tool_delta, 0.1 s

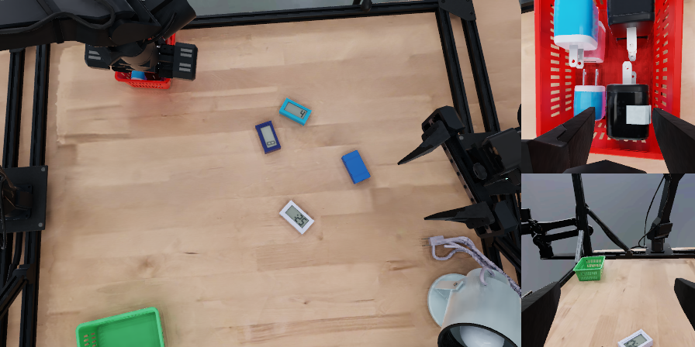R 220 502 88, -94 -2 -33, -33 8 94, 80. L -217 653 357, -13 95 29, 99 15 -7, 39. Camera 722, 0 98 21, 100 0 0

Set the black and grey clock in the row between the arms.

R500500500500500500500 L503498489500500500504
